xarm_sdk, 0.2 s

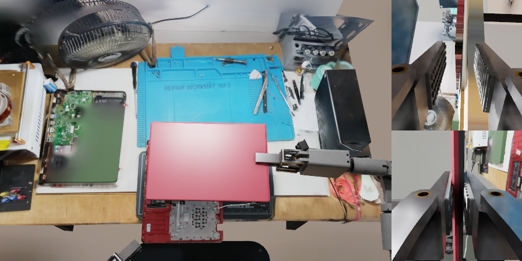R 326 -143 180, 8 100 0, 0 0 -100, 7. L 139 180 5, 70 -72 -1, -1 0 -100, 25. Camera 15 18 1130, 38 0 -93, 0 -100 0
right.set_servo_cartesian([326.4, -143.1, 179.8, -90.0, 0.1, -4.5])
right.set_gripper_position(79)
left.set_servo_cartesian([139.5, 180.1, 5.0, -90.3, -0.3, -135.8])
left.set_gripper_position(259)

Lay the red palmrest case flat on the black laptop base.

right.set_servo_cartesian([326.5, -143.1, 179.8, -90.0, 0.1, -4.5])
right.set_gripper_position(0)
left.set_servo_cartesian([154.5, 165.3, 6.1, -90.1, -0.4, -136.1])
left.set_gripper_position(293)
